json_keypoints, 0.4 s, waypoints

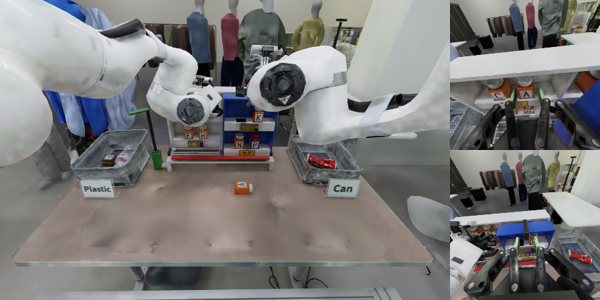R 581 -101 361, 94 -5 -34, -6 -100 0, 38. L 730 91 245, 94 1 -35, 1 -100 0, 55. Camera -58 15 561, 83 -3 -55, -2 -100 2
{"right": {"points": [467.9, -94.3, 402.1, 582.2, -71.9, 361.4, 578.9, -129.7, 361.4]}, "left": {"points": [618.0, 89.5, 287.8, 730.7, 53.4, 245.3, 729.8, 128.4, 245.4]}}

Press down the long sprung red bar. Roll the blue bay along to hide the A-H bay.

{"right": {"points": [467.9, -94.3, 402.2, 582.2, -72.1, 361.5, 578.9, -129.5, 361.5]}, "left": {"points": [515.0, 89.8, 300.7, 628.1, 54.5, 258.9, 626.8, 128.9, 258.8]}}
